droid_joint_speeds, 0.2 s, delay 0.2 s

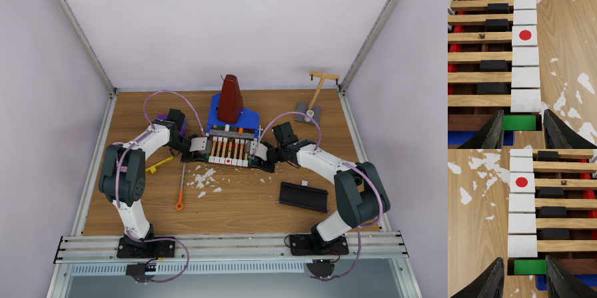R joints 22 91 52 -22 -36 -51, 293 -80 96, 15 69 -71, 99 -15 6, 32. L joints -15 107 72 -46 45 80, 320 95 94, -8 -71 -70, -99 13 -3, 31. Camera -146 26 968, 50 0 -87, -1 -100 -1

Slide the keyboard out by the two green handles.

[0.00, 0.01, 0.02, -0.04, 0.00, -0.01, 0.65, 0.01, -0.01, -0.02, 0.04, 0.02, 0.00, 0.66]
